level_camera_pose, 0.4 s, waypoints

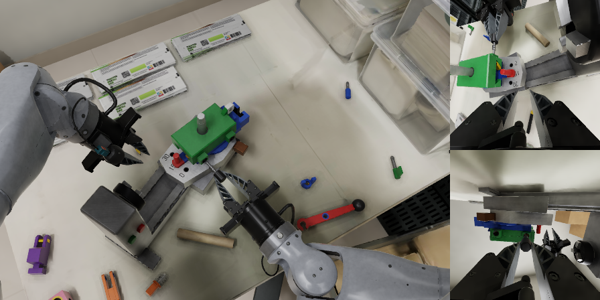R -7 704 300, -66 1 75, -75 6 -66, 17. L -170 697 347, 50 87 4, -67 41 -62, 20. Camera 809, 0 89 46, 100 0 0
R498676325434501575425506434017 L457674337550587504433541438020

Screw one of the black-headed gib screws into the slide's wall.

R496676328433500575426507433000 L457674337550587504433541438021
